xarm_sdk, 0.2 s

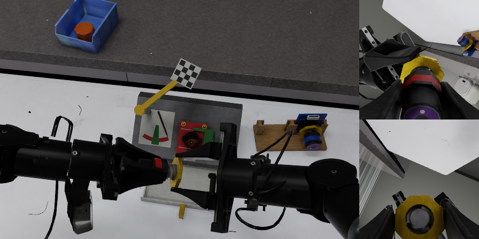R 301 -2 211, 15 90 -42, -90 -5 -43, 45. L 292 43 226, 21 -92 -33, 79 36 -49, 34. Camera 18 -46 758, 57 10 -81, 18 -98 0
right.set_servo_cartesian([300.7, -1.7, 211.2, -134.1, 53.2, -47.1])
right.set_gripper_position(386)
left.set_servo_cartesian([291.5, 42.9, 225.6, -124.2, 53.6, 164.0])
left.set_gripper_position(290)

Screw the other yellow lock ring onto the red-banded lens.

right.set_servo_cartesian([298.3, 0.4, 211.6, -137.2, 54.2, -48.6])
right.set_gripper_position(0)
left.set_servo_cartesian([291.3, 42.8, 224.6, -183.9, 70.8, 99.3])
left.set_gripper_position(0)
